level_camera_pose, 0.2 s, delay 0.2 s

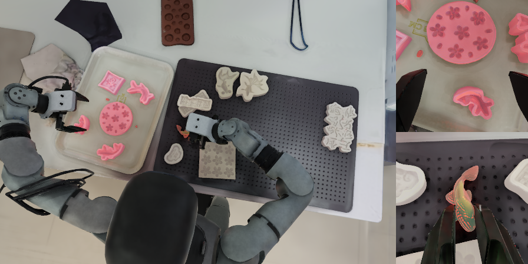R -15 747 164, -67 73 13, 23 3 97, 15. L -323 693 203, 58 82 -1, 0 -2 -100, 81. Camera 774, 0 98 22, 100 0 0
R496687291433573513523503597015 L419673301558582499500498400081

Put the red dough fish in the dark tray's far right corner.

R495680292431571515522501598000 L419673301558582499501498400081
